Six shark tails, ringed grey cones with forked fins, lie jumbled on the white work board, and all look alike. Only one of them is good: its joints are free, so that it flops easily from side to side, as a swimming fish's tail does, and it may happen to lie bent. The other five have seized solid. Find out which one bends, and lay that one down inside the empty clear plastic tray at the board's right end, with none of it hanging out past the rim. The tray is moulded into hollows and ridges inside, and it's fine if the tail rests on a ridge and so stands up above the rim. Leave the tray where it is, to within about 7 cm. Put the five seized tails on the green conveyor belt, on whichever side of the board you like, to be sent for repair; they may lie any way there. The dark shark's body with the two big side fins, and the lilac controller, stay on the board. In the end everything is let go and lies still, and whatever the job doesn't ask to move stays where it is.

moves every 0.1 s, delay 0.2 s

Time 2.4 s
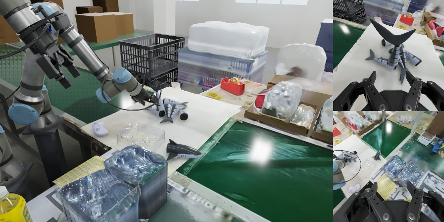C528 R435561412547588504508500400087 L482646544542574553587482455088

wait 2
L504501504503500498500
L508501507506499496500
L511502510510499495490
L512501510510498495490
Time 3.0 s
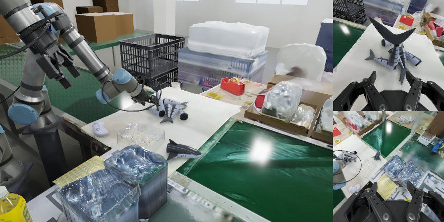C528 R435561412547588504508500400087 L483647546544571555587482454088

L511502511511499495484
L512502511511499494493
L510503511509499495491
L510504511507499496500
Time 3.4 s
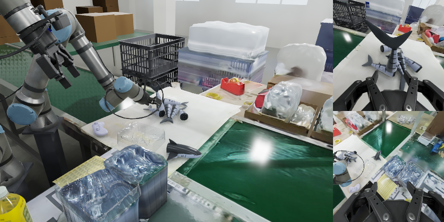C528 R435561412547588504508500400087 L487647549547560565587482453073

L509505511504499498500
L509507511
L509507511
L508508511
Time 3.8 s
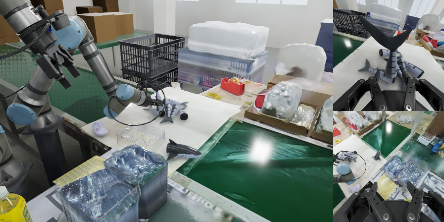C528 R435561412547588504508500400087 L491649553548554569587482453069

L508508511500500500492
L506507509500500500492
L504504506500500500460
L502502503500501500460
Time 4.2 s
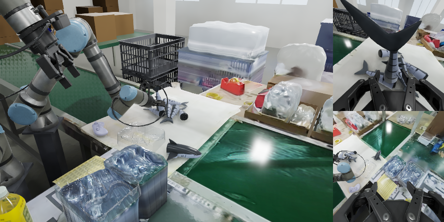C528 R435561412547588504508500400087 L493652557548554569587482454062

L501500501500501500460
L501500500500500501466
L500501500500500501467
L500501500500500500467
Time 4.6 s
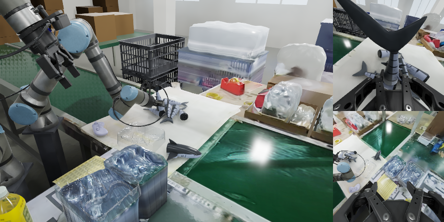C528 R435561412547588504508500400087 L494652558549554569586482453044

L499490500499500500467
L497480501
L496476502494501505490
L496480502488502509490
